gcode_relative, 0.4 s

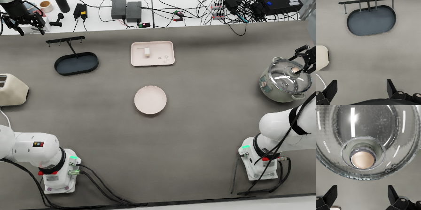R 399 -754 227, 0 50 -87, -100 -1 0, 89. L 506 556 440, -6 2 -100, 1 -100 -2, 88. Camera -202 19 1081, 44 -2 -90, -6 -100 -1

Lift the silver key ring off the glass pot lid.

T1 G91 G1 X0.1 Y-4.5 Z-22.8 A0.1 B-1.1 C0.0 S88.8
